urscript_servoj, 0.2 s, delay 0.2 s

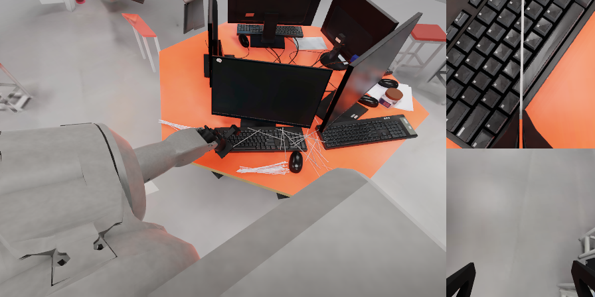R joints 6 -8 -1 97 0 -41 0, 594 -289 151, 78 -8 -63, 0 -99 13, 89. L joints -26 34 11 -91 30 40 5, 394 536 39, 50 7 -86, 7 -100 -4, 3. Torso joints -158. Base. Head 58 58. Camera 80 82 875, 30 47 -83, 84 -54 0
servoj([0.1007, -0.1379, -0.0110, 1.7010, -0.0064, -0.7129, -0.0013]) # right
rq_move(2) # right
servoj([-0.4512, 0.5876, 0.1852, -1.5831, 0.5256, 0.6996, 0.0875]) # left
rq_move(247) # left
set_torso([-0.158])
set_base([0.000, 0.000, 0.0000])
set_head([1.0196, 1.0039])

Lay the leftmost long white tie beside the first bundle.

servoj([-0.5979, 0.7439, 0.1734, -1.6697, 0.5269, 0.6467, 0.2454]) # left
rq_move(255) # left
set_base([0.000, 0.000, -0.0001])
